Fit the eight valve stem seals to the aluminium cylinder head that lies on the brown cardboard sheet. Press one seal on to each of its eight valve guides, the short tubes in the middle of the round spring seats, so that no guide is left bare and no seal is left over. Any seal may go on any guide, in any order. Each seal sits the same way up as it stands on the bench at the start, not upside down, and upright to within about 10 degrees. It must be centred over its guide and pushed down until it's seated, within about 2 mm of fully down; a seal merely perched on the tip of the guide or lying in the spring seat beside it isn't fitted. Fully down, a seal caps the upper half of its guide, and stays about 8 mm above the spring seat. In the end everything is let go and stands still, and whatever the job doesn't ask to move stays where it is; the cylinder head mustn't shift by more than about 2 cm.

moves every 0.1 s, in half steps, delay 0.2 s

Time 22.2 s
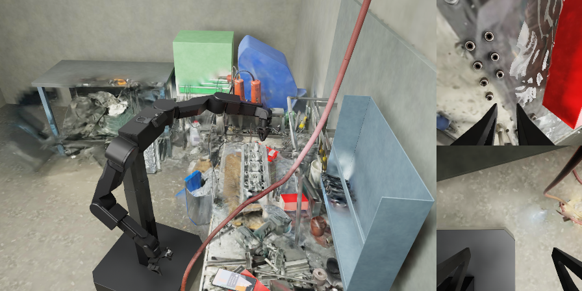C534 R428889523541590484464500407100e346803548 L569789688494597475448475418023e498721701

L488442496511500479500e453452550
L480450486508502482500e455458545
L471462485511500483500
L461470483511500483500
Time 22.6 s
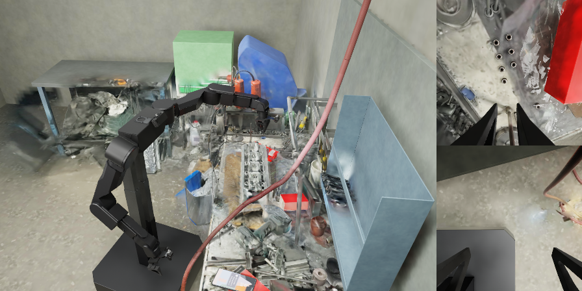C534 R428889522541590484464500407100e346803548 L569777692510598484450491414023e489712712

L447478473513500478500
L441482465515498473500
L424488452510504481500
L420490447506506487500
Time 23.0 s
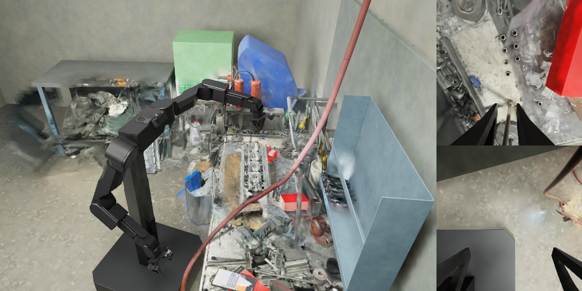C534 R428889522541590484464500407100e346803548 L563774692524597497455509411023e480709720

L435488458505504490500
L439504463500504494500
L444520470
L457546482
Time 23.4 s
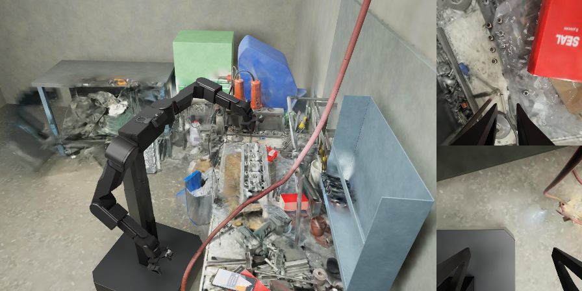C534 R428889522541590484464500407100e346803548 L550774685532595503455518412023e472710726

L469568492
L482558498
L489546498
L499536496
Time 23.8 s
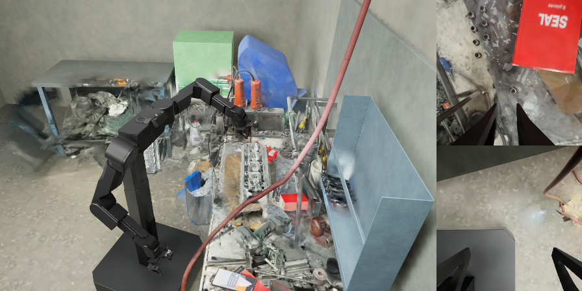C534 R428889522541590484464500407100e346803548 L543783682534594502455518413023e471711727

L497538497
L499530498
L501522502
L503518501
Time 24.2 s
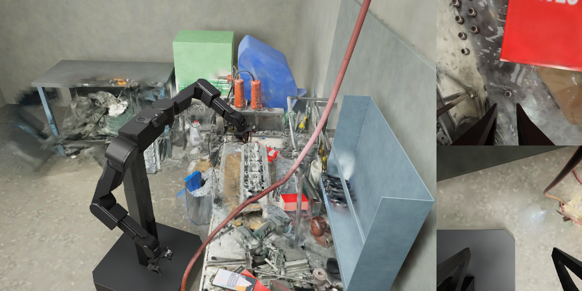C534 R428889522541590484464500407100e346803548 L542791681534594501454518413023e472712726

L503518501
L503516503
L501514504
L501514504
